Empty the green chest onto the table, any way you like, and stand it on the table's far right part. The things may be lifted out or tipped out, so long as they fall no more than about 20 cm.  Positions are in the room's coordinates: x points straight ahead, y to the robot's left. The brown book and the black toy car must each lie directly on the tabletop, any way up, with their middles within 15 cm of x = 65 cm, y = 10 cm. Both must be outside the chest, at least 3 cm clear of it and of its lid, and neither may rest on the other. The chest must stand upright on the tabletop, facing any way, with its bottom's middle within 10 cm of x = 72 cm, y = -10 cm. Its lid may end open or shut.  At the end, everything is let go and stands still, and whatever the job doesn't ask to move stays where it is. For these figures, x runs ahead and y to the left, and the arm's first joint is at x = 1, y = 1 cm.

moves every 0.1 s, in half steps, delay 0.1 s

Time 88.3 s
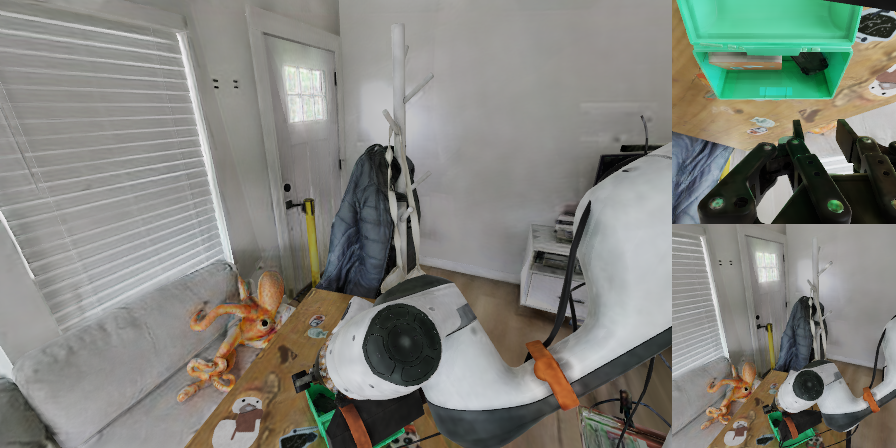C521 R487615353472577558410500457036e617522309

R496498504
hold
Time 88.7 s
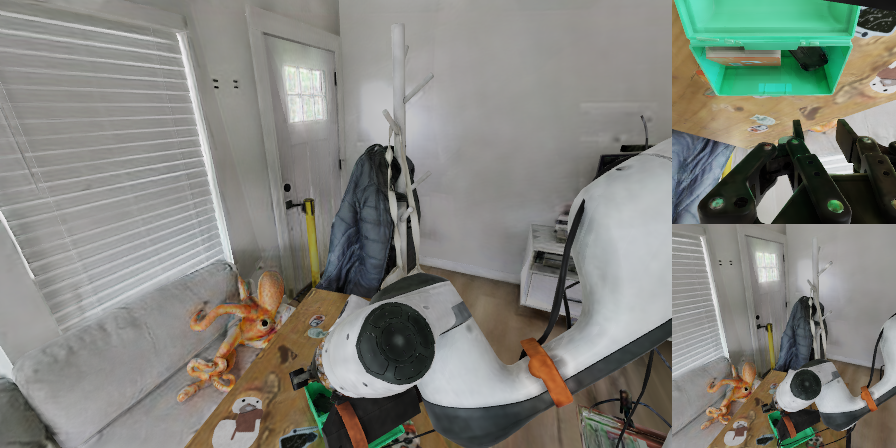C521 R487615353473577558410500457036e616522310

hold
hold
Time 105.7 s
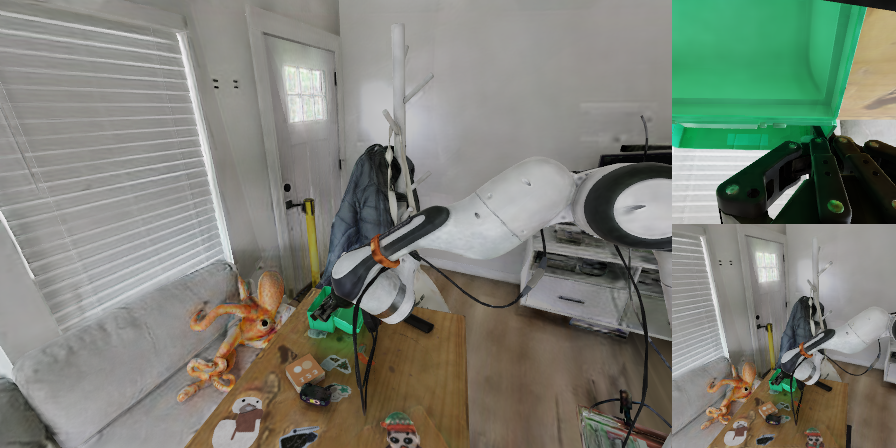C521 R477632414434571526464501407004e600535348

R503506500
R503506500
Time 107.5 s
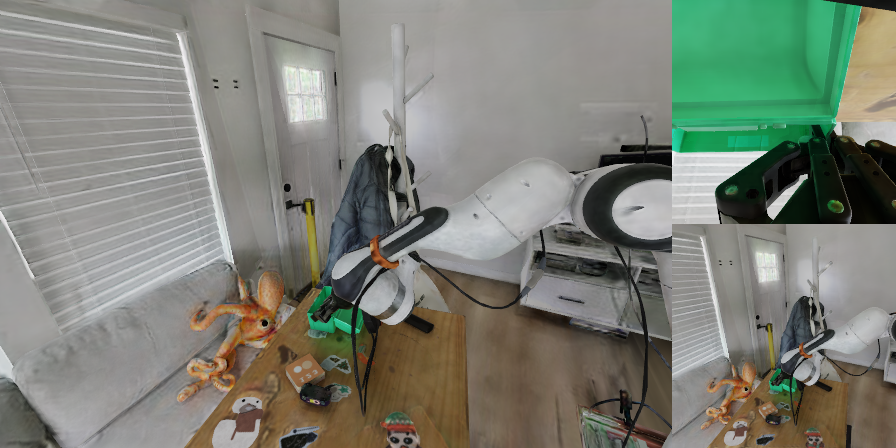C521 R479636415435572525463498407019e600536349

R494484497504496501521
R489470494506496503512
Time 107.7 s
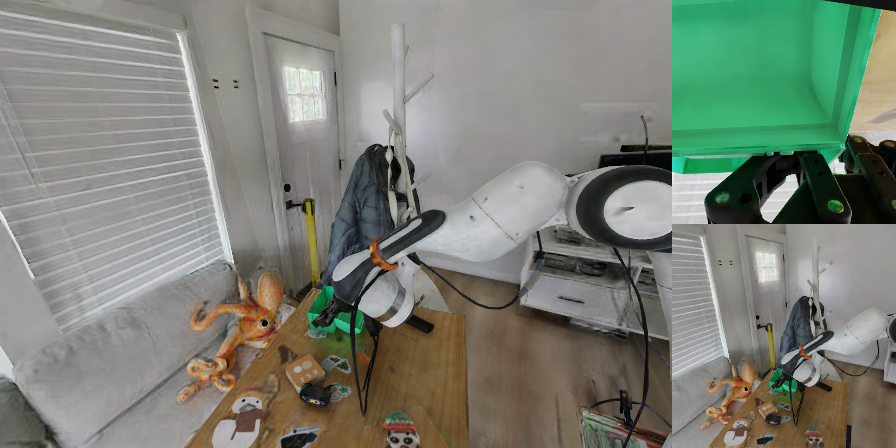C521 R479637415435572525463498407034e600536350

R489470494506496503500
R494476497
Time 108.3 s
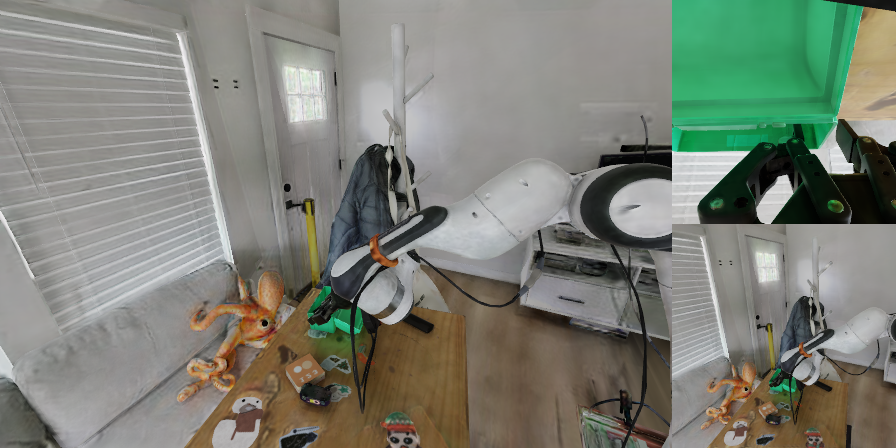C521 R477633415433570525464500407036e600536349

R506504497
R506506497
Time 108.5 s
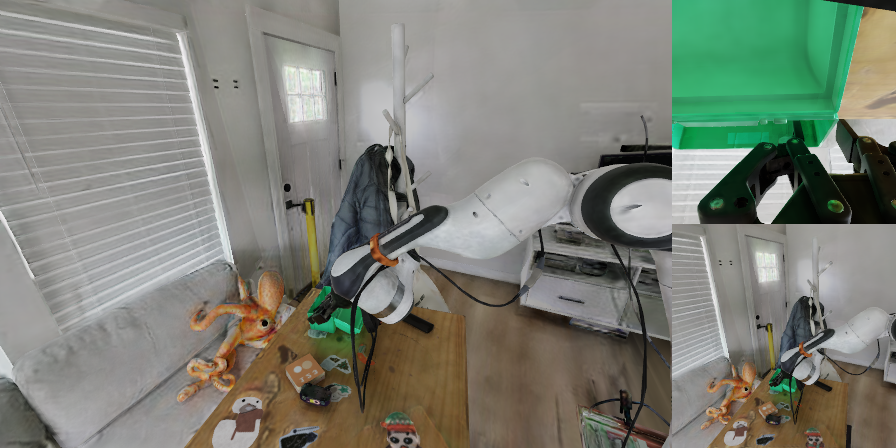C521 R477633414434570525464500407036e600536349

R509464494
R511422494
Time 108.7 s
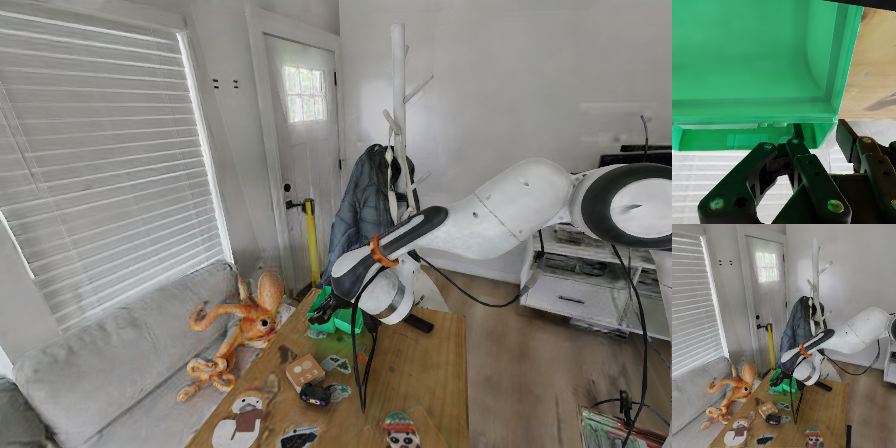C521 R478633415434570526465501406036e600535348

R531382497
R551356497
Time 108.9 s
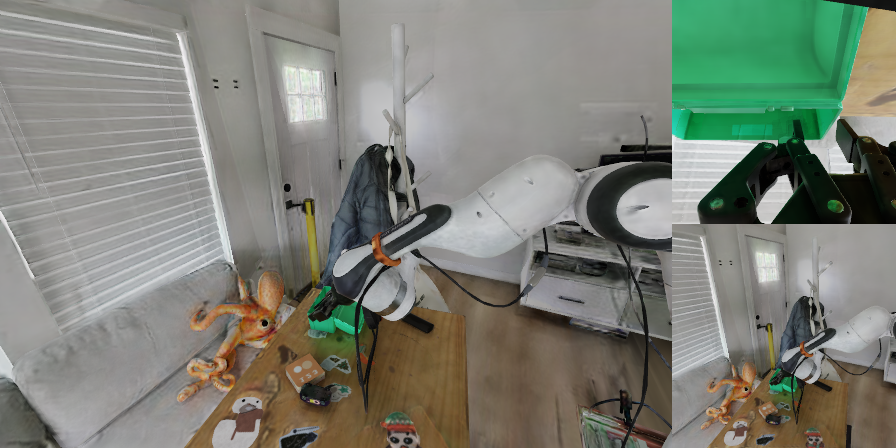C521 R479623416434570526466502406036e603532342

R565384498
R566422499494504500500
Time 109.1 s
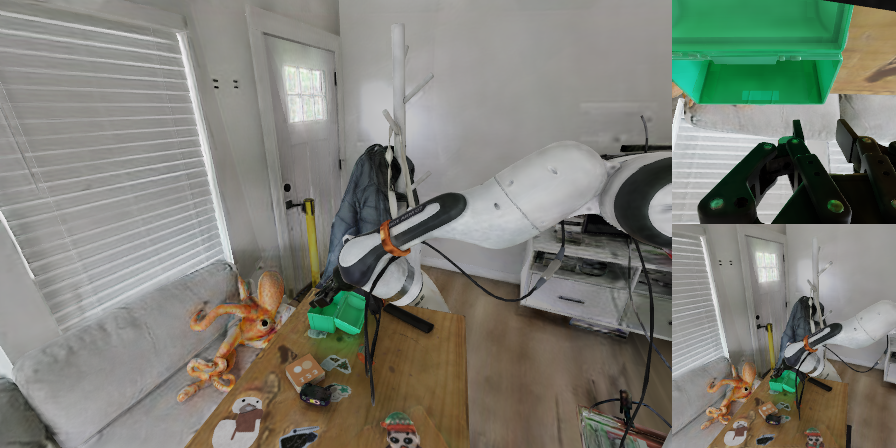C521 R481615417433569526466503406036e606529338

R557462497493502499500
R542488497493502499500
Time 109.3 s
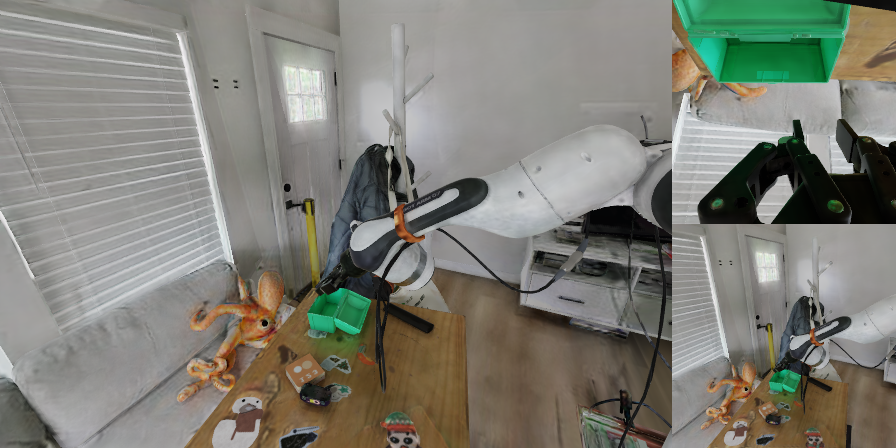C521 R487610417434570527465504406036e610526333

R531496497492502500500
R523494497492502500500
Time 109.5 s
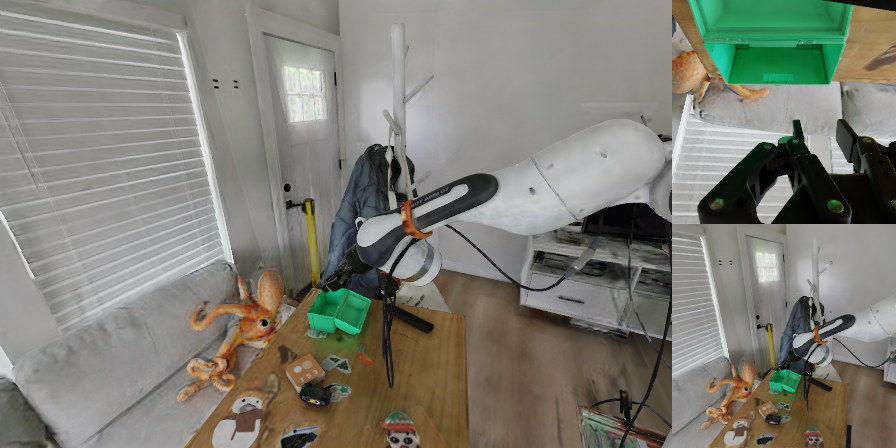C521 R489610418434570527465503407036e611525332

R518492499493500501500
R516488499493500501500
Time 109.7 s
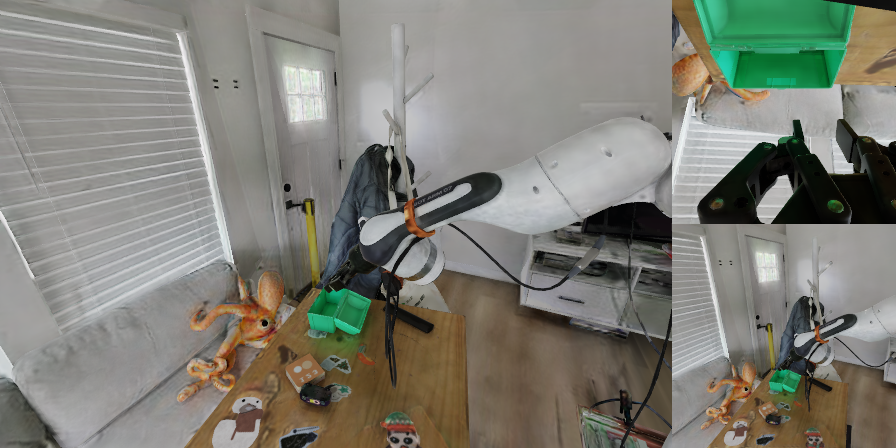C521 R491609418435571527464503407036e612525331

R517488500494500503500
R514488500
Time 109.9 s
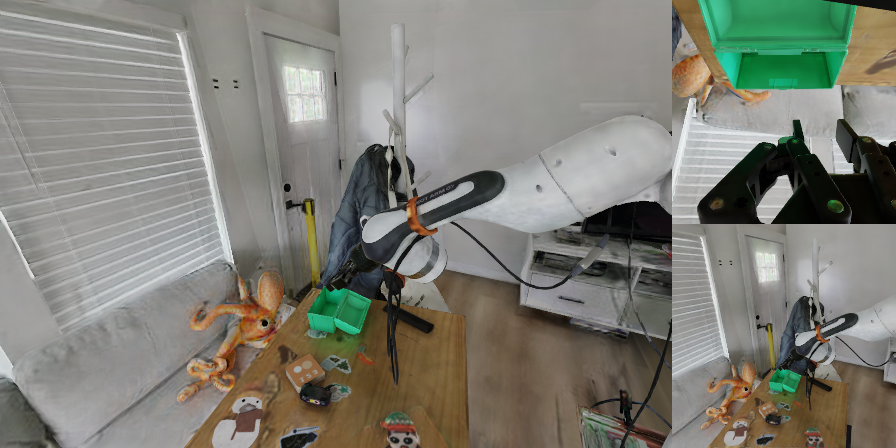C521 R492609418435571527464502407036e613525330

R510490499
R504492496
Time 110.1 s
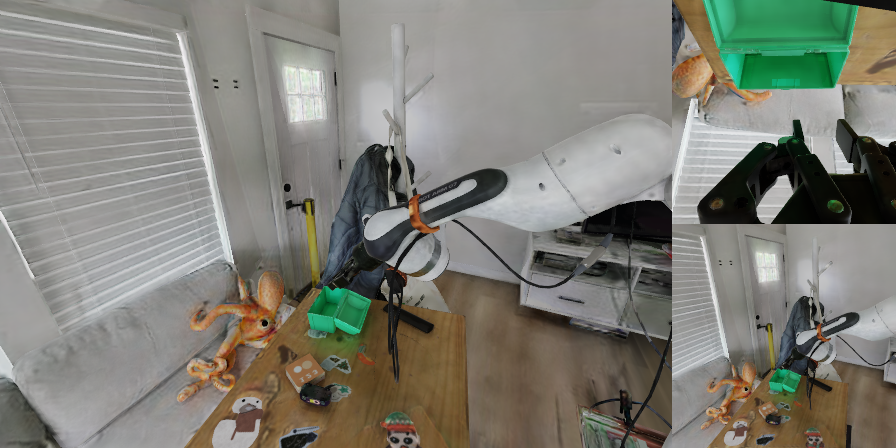C521 R493608419435571527464502407036e613524329

R500496494
R500496494
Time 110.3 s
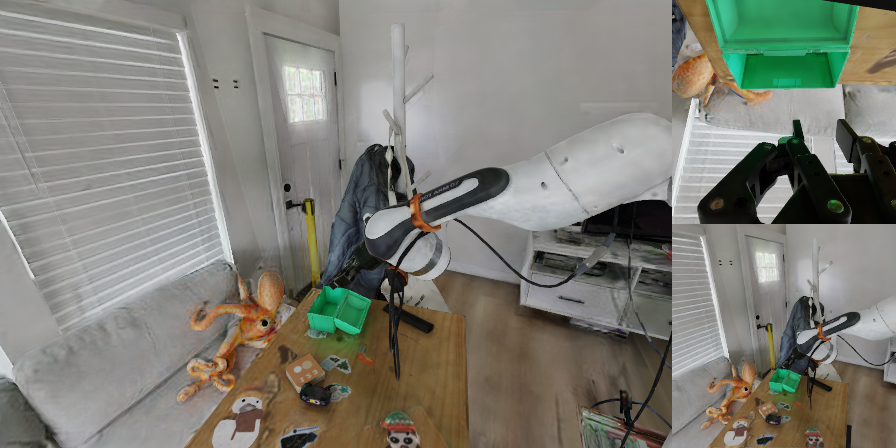C521 R493608419435571527464502407036e613524329

R499498496
R499496496
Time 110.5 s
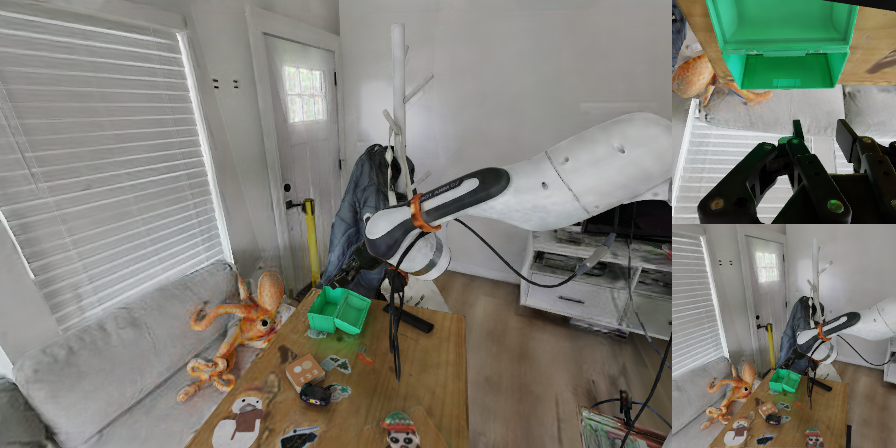C521 R493608418435571527464502407036e613524329

R497496497
R496496499
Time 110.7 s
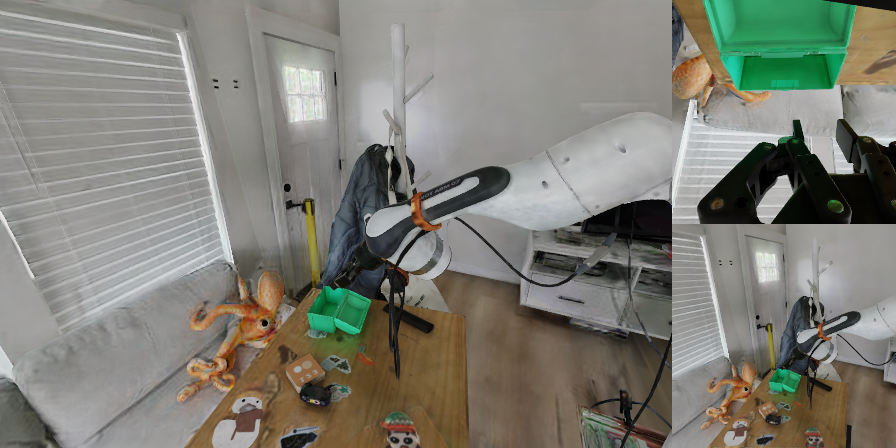C521 R494608418434571526464501407036e614524329

R496496499
R494498500
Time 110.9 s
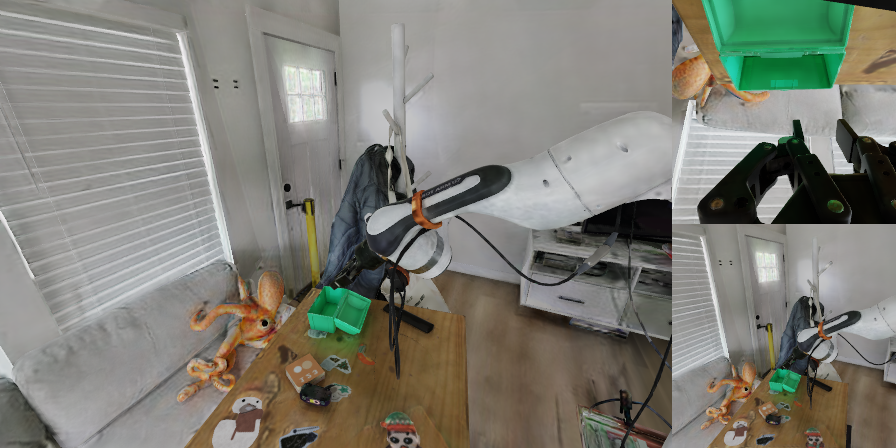C521 R494608418434571525464500407036e614524329

R494498500
R494498500
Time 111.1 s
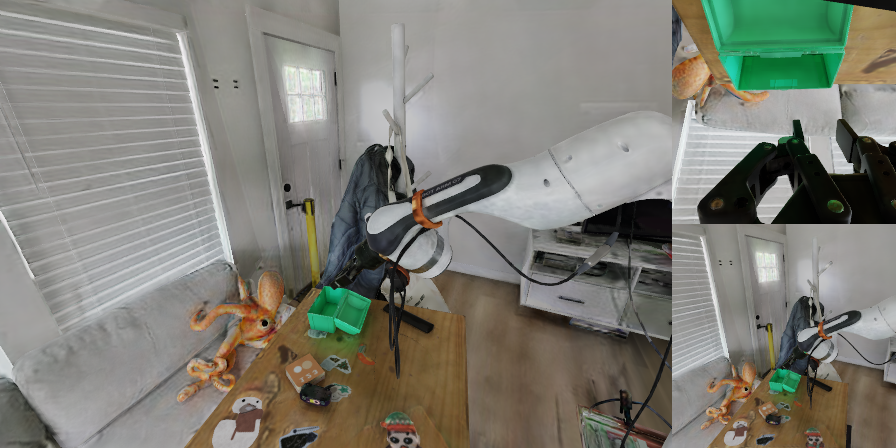C521 R494608418434571525464500407036e614524329

R496500501
R496500501
R497500503
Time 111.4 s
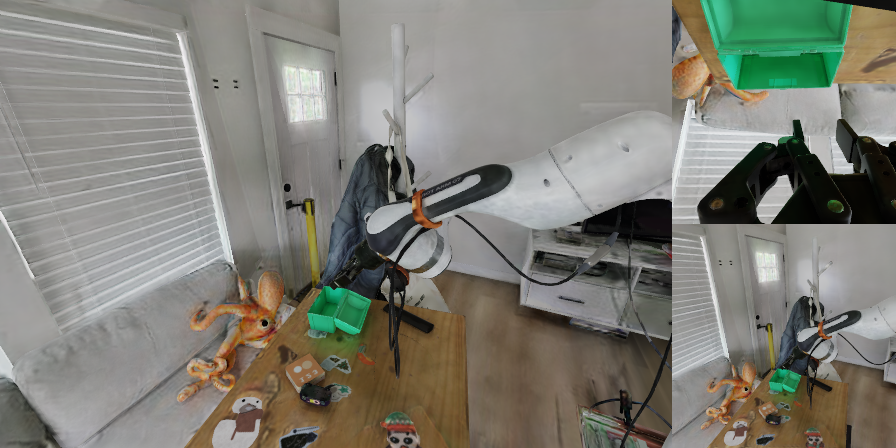C521 R494607418434571525465500407036e614524329

R497502503
R497502503
R497502503
R497502503
R499502501
R499504501
R499504501
R499504501
hold
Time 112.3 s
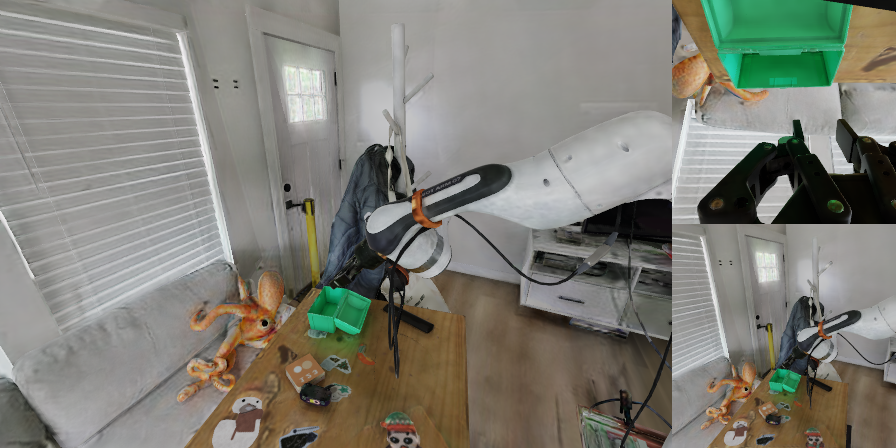C521 R493608418434571525464500407036e614524329

hold
hold
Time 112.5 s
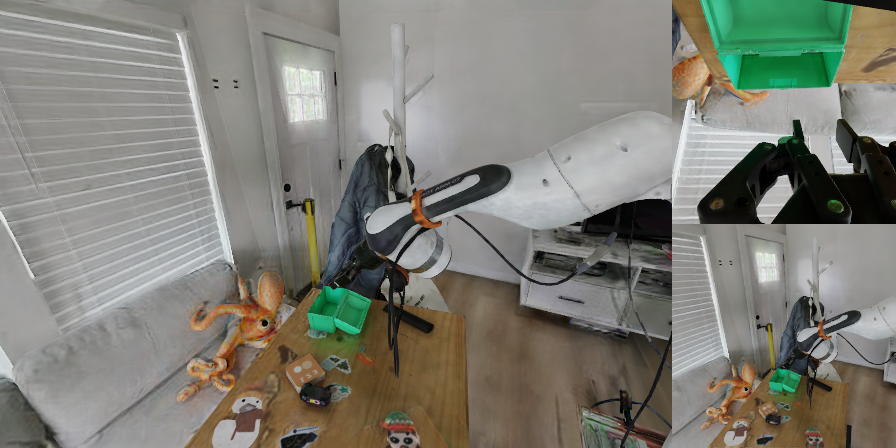C521 R493608418434571525464500407036e614524329

hold
hold
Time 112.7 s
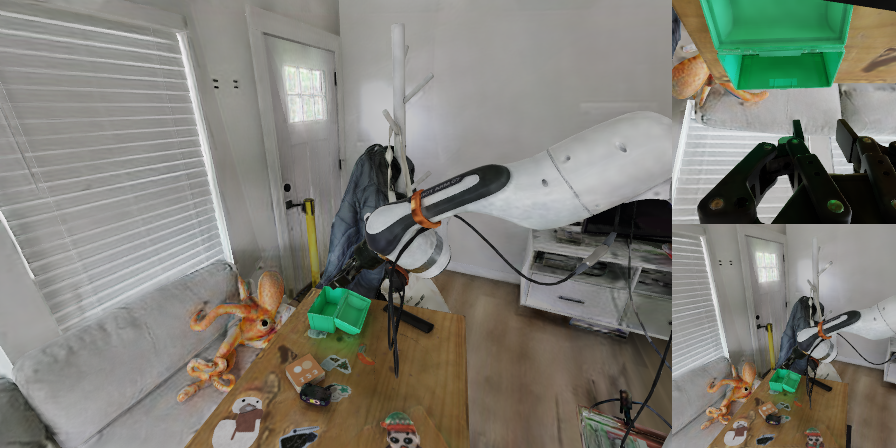C521 R493608418434571525465500407036e614524329

hold
hold
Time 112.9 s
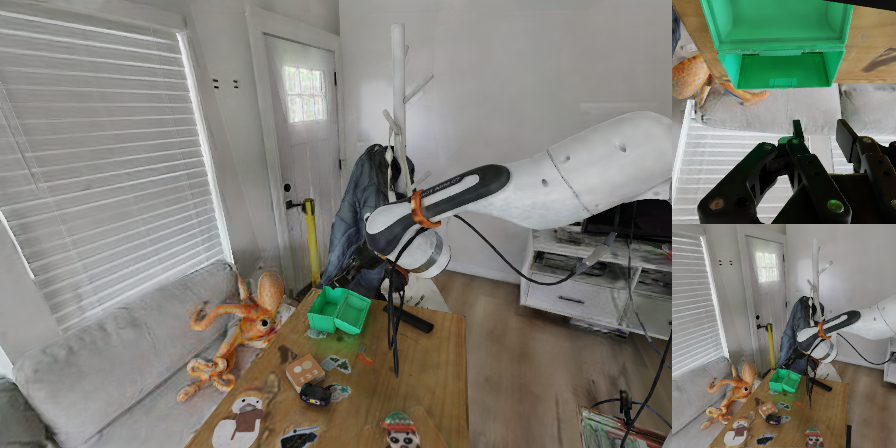C521 R493608418434571525465500407036e614524329

done
